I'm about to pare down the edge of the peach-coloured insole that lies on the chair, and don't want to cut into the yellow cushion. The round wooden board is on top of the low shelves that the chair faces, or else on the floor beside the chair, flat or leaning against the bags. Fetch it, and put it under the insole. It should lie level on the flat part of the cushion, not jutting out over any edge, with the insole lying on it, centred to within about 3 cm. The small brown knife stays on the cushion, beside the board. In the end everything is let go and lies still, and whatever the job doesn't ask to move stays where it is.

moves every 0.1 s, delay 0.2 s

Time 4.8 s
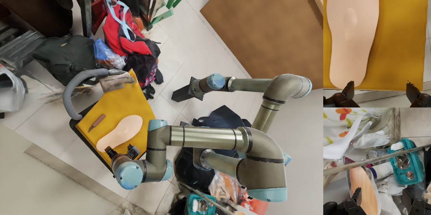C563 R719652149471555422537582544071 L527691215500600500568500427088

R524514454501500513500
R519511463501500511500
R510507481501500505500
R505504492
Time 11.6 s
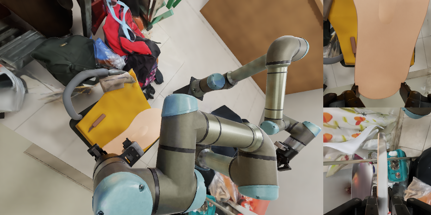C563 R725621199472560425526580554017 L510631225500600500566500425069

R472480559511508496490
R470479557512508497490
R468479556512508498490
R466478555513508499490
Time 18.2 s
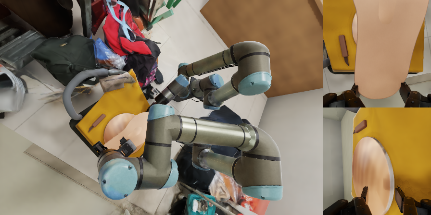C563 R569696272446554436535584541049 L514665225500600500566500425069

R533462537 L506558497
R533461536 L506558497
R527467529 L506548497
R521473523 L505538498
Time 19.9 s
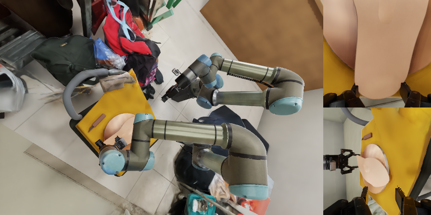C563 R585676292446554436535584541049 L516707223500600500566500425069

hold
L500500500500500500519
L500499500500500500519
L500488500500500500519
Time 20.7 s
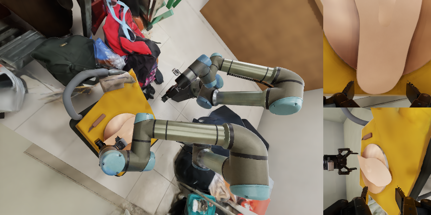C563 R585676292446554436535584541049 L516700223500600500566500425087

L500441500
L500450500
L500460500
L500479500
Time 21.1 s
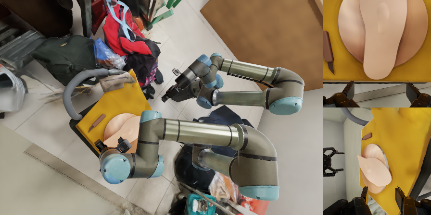C563 R585676292446554436535584541049 L516679223500600500566500425087

L499490500
hold
hold
hold
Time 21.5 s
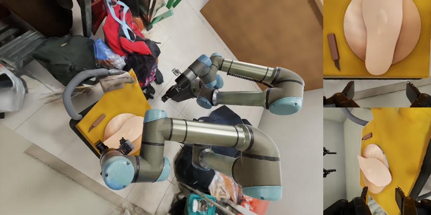C563 R585676292446554436535584541049 L515674223500600500566500425087

hold
hold
hold
hold
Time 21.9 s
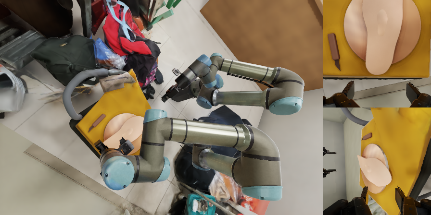C563 R585676292446554436535584541049 L515674223500600500566500425087

hold
hold
hold
hold
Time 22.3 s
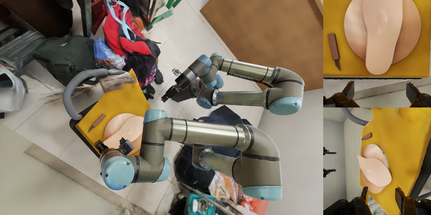C563 R585676292446554436535584541049 L515674223500600500566500425087

hold
hold
hold
hold
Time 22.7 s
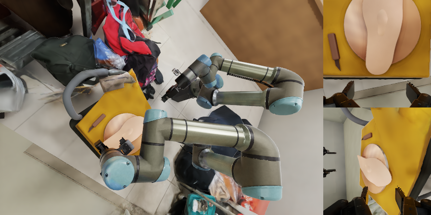C563 R585676292446554436535584541049 L515674223500600500566500425087

done
